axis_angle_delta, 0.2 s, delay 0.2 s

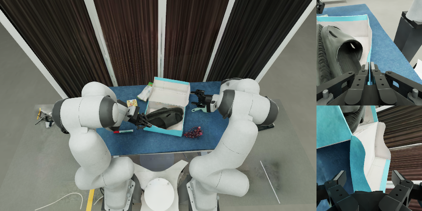R 573 -215 125, 36 87 -34, 34 22 91, 85. L 358 86 102, -14 -80 -58, -98 18 0, 3. Camera -149 8 1164, 53 2 -85, 2 -100 0

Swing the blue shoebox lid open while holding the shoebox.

right position: 0.1 0.0 2.4; rotation: -0.29 -0.39 0.87 12.1; gripper: 6.8
left position: 0.0 0.2 0.4; gripper: 3.4
